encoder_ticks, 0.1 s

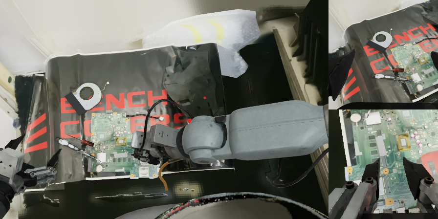R joints 4 60 -83 100 61 -25 8, 337 94 55, 15 57 -81, 97 -23 2, 30. L joints 101 -74 -64 -128 -9 29 47, 338 297 227, 75 -34 -57, -43 -90 -2, 92. Camera 123 30 1068, 30 -3 -95, -9 -100 0
2091,2727,1100,3189,2740,1768,2144,30,3194,1210,1322,593,1945,2381,2579,92

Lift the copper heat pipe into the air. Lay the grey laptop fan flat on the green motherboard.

2123,2677,1065,3206,2694,1791,2082,30,3152,1246,1390,645,1954,2363,2564,92
